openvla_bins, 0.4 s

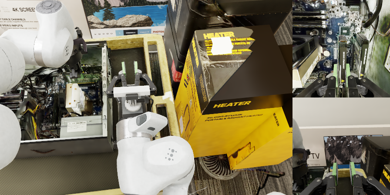R -46 -85 736, -8 -90 43, 100 -7 4, 28. L -255 -90 1000, 0 45 89, -10 -89 45, 16. Camera 957, 0 -43 -90

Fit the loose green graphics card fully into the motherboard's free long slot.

128 127 128 128 128 128 82 128 129 130 128 128 128 1
